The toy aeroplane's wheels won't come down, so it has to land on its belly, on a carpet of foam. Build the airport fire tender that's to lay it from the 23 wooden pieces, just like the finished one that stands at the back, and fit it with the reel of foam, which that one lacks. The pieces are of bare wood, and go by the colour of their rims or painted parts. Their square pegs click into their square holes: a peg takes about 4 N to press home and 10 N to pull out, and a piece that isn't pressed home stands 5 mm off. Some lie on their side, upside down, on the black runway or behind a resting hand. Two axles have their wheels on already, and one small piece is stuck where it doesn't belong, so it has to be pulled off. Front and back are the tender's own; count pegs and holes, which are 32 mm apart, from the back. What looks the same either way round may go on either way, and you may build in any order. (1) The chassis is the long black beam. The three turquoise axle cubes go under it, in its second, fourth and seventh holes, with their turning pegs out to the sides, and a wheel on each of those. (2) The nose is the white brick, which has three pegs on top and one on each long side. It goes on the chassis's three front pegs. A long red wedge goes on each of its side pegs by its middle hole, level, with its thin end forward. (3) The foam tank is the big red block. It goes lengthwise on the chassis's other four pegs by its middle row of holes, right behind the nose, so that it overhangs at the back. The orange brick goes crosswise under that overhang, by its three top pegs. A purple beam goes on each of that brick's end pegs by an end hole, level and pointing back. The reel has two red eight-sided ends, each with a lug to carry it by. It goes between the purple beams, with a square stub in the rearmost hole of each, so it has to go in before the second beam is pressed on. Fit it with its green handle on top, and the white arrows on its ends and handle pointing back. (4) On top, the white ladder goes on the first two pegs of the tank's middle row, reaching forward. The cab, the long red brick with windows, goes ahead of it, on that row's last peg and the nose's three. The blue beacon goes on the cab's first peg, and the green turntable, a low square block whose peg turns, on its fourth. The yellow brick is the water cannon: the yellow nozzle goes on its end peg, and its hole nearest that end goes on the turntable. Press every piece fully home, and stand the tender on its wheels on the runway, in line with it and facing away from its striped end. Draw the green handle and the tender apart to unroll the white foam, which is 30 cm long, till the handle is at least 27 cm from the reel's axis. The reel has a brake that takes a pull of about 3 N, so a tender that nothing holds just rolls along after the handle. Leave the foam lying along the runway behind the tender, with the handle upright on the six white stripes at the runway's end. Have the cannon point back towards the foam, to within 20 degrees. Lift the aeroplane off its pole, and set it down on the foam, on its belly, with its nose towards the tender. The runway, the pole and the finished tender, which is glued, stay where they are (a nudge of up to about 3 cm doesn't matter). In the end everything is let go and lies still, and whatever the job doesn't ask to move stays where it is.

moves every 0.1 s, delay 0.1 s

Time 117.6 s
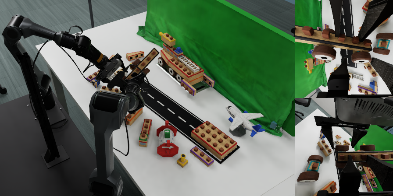C542 R478705510488526596568431527045 L467715520558580515433557453072

hold
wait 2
R510498499500502500490 L491492498500500502500
R521496497501505500490 L483482496
R534494494502508500490 L478483494490490502500
R541492492502510499490 L478485491479479501500
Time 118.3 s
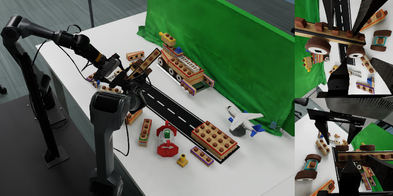C542 R482704509491526596568431525045 L463714520554582516431555452072

R544491490502510499490 L483499489469467501500
R545491489502511500490 L488510490464459502500
R540493489502510500490 L491516492462455503500
R535493490502508500490 L491520492462453504500
R522495494501505500490 L490523491462453506500
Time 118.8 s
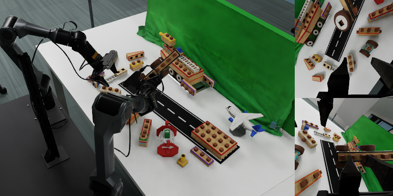C542 R499701505505523597571431513045 L457716517547588505466523409072

R511496497 L491522490463452507500
R503498500 L494519490464451508500
R501498501 L495517491465451508500
R501499501 L496515491465451509500
R501499501 L496515491465451510500
